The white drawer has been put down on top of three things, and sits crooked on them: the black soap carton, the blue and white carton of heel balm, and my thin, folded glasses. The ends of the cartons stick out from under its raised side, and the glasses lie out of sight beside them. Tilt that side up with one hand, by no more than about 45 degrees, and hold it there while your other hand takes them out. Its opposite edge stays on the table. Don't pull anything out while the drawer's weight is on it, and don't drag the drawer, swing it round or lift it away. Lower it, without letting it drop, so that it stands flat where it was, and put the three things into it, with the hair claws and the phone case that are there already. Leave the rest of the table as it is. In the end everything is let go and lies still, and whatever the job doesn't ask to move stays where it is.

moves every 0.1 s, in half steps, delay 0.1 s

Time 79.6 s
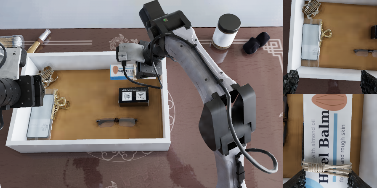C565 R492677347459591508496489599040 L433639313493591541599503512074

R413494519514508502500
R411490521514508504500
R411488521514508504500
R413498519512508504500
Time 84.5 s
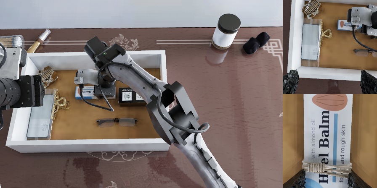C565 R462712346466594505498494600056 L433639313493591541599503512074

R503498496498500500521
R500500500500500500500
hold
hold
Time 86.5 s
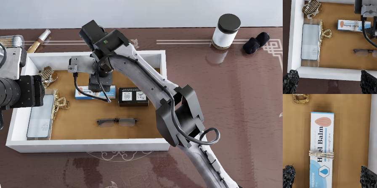C565 R461691347460591512498485599076 L433639313493591541599503512074

R504416488507500511500
R504416488507500511500
R502422488507500511500
R501440490505500509500
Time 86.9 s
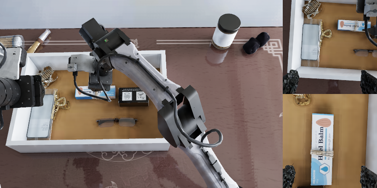C565 R461685347459590514498483599076 L433639313493591541599503512074

R499466494501498506500
R499494494
R497510496
R496510499
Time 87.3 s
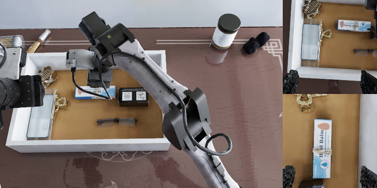C565 R461679345456589515498482598076 L433639313493591541599503512074

R496510503
R496510503
R497510504
R497510506
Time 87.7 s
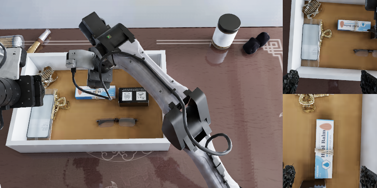C565 R461679345456589515498483598076 L433639313493591541599503512074

R497510506
R497508506
R499510504
R500514502
R502510500
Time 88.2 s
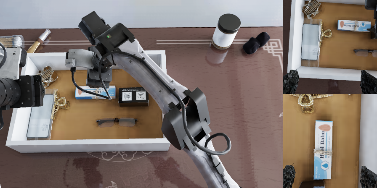C565 R461679346456588515498482598076 L433639313493591541599503512074

R502506500
R502504500
hold
R500504500
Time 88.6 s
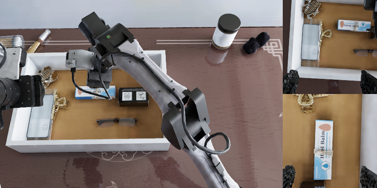C565 R461680346456589515498483598076 L433639313493591541599503512074

R500504500
hold
hold
hold
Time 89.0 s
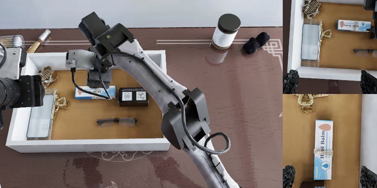C565 R461680346456589515498483598076 L433639313493591541599503512074

hold
hold
hold
hold
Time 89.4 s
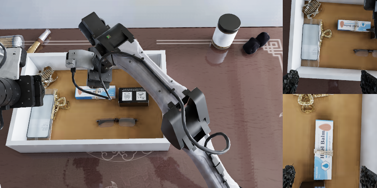C565 R461680346456589514498483598076 L433639313493591541599503512074

hold
hold
hold
hold
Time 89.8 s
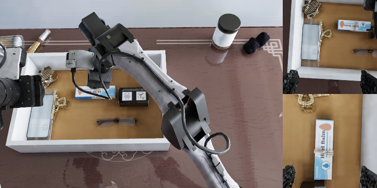C565 R461680346456589514498483598076 L433639313493591541599503512074

done
